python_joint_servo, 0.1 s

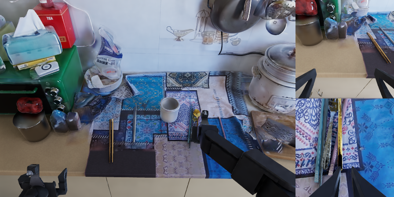R joints -56 32 72 -71 -73 -43 49, 593 -259 22, 46 -6 -89, -12 -99 1, 18. L joints -14 -17 16 123 24 -4 -44, 369 322 126, 94 -1 -35, 0 -100 2, 99. Camera -2 -21 872, 70 1 -71, 1 -100 1
right.servo_j([-0.984, 0.566, 1.260, -1.240, -1.272, -0.744, 0.855])
right.gripper.move(0.018)
left.servo_j([-0.240, -0.291, 0.287, 2.149, 0.417, -0.061, -0.760])
left.gripper.move(0.099)

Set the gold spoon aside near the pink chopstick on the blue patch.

right.servo_j([-0.985, 0.560, 1.261, -1.241, -1.273, -0.735, 0.854])
right.gripper.move(0.019)
